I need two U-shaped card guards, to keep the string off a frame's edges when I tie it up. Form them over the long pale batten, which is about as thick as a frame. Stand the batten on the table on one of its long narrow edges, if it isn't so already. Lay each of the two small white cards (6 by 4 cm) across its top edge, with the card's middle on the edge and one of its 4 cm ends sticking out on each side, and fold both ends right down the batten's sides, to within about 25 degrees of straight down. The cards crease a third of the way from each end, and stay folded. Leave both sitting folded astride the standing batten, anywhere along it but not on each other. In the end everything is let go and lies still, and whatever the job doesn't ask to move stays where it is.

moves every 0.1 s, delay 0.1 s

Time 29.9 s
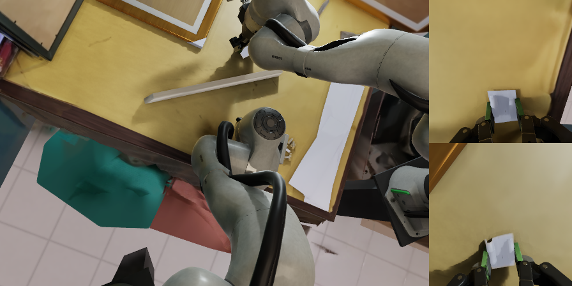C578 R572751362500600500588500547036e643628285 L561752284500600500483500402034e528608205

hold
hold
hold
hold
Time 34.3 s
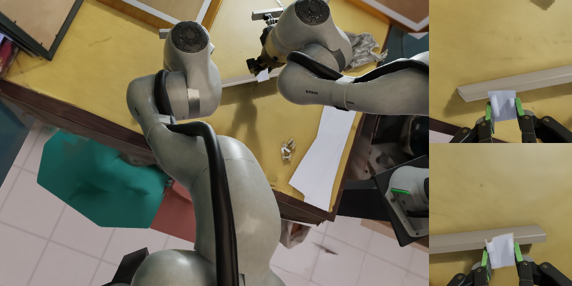C578 R581737338501600500596499528036e654607270 L518736320500600500598500520034e524612216

R499497499500501501490 L497501506500494500490
R499496501 L499500505501497499490
R498496502 L501499503
R497496502 L502499502
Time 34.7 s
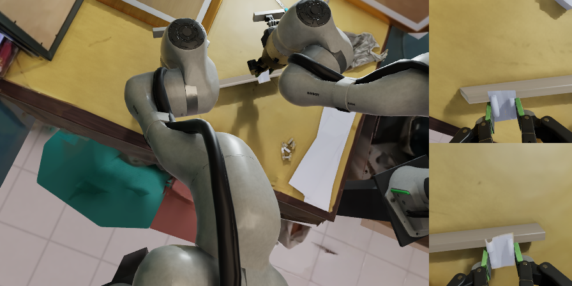C578 R582737337501600500596499527036e654607270 L517737322499600500596501527034e525614218

R497496502 L503499502
R497496502 L503499502
R498497502 L502499501
R499499501
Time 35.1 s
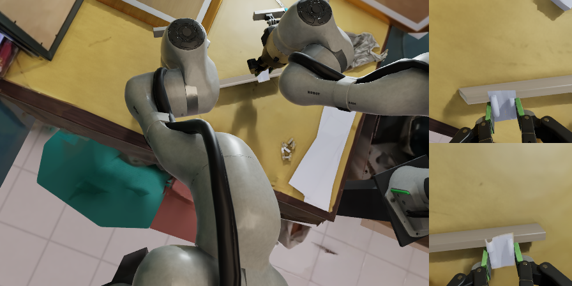C578 R581736337500600500596500527036e654607270 L517737322500600500596500526034e525614218

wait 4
R500507501 L499507500
R500512503 L499514500500499500490
R499511503 L499513500
R498507502 L500508501
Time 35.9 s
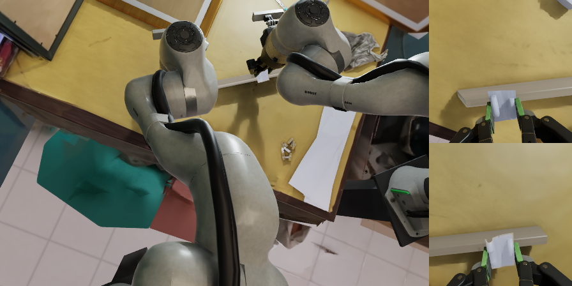C578 R581739338501600500596500527036e653608270 L517740322500600500596500527034e525615218

R498504500 L501504501
R499505500 L500504501
R499504500 L500505501
R499501500500499500514 L500502501500500500514
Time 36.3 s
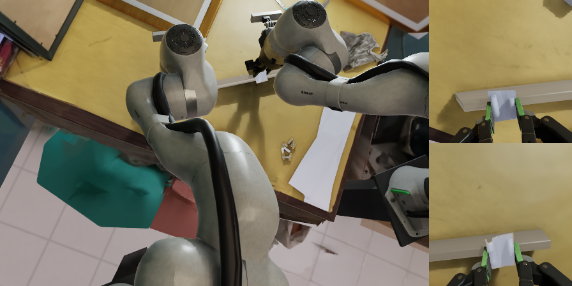C578 R581741338500600500596500527036e652609271 L517742322500600500596500527034e525616219

R500500500500500500512 L500501501500500500514
R500500500500500500512 L499500501500500501514
R500500500500500500505 L500500501500500501506
hold
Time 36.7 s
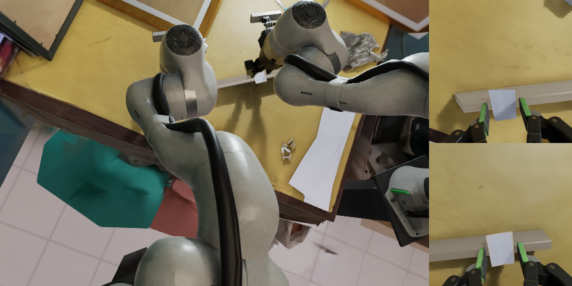C578 R581741338500600500596500527048e652609271 L517742322500600500596500527049e526616219

hold
hold
hold
hold
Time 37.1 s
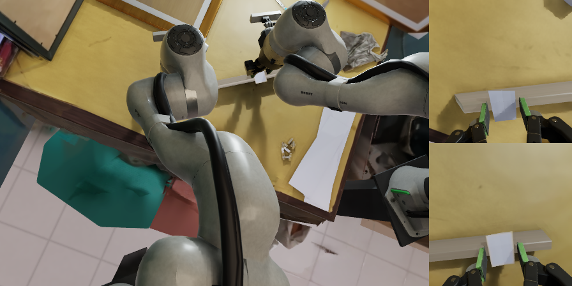C578 R581741338500600500596500527048e652609271 L517742322500600500596500527049e526616219

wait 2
R500492500 L500492500
R500484500 L500484500
R501487500500479500500 L501487499499479499500
R502497500500459500500 L500496498499459499500
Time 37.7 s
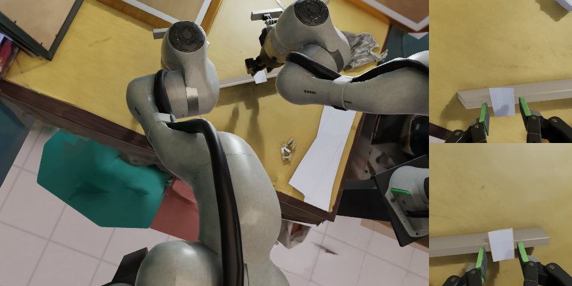C578 R580737338500600500594500534048e654608271 L517738322500600500594500534049e526616218

R502504500500453500500 L500503500500453501500
R501502501500450500500 L502502501501451501500e509505498
R500499499499450500494 L502499500500450500494e505502498
R501500499499450500494 L499499500500449499494
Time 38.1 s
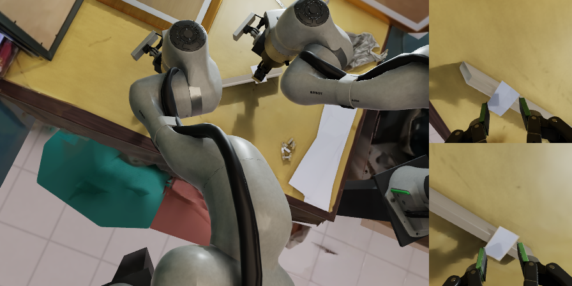C578 R580737338500600500538499592047e657606275 L517738322500600500538500592047e531618217

R502501500499450500495 L500499500500450500495
R500500499499450501500 L502501500500450501500
R501500500499472501500 L502501499500473500500
R502501500500495500500 L500500500500495499500e497498501
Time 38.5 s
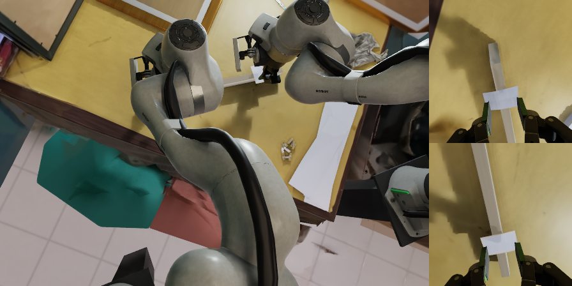C578 R580737338500600500478500598042e659606279 L517738322499600500478500598042e533620216

Le493495502
hold
hold
hold
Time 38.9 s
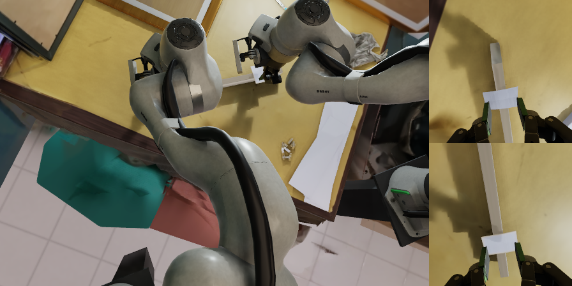C578 R581737339500600500477500597042e660606279 L517738322500600500476500597042e533620216

hold
hold
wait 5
R499504499 L499504499
R498509497500499500500 L499509498
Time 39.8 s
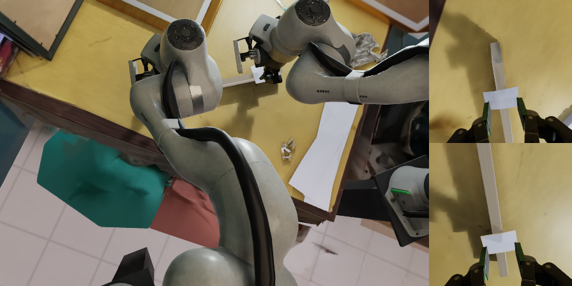C578 R581737338500600500476500597042e660606279 L517738322500600500476500597042e533620216

R497511498 L500510499
R498509500 L500509501
R499506501 L500507502
R499507501 L500508502
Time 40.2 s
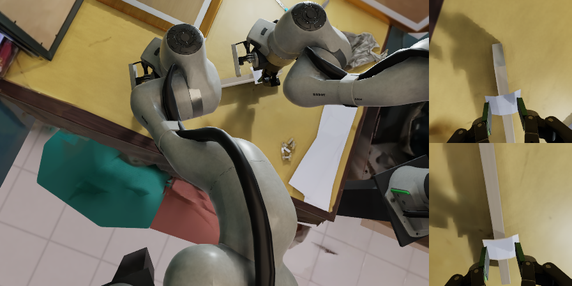C578 R581741338500600500476500597042e658607280 L517742321500600500476500597042e533621217

R499509500 L500508502
R499509500 L501508502
R498504500 L500505502
R499504500 L500504502
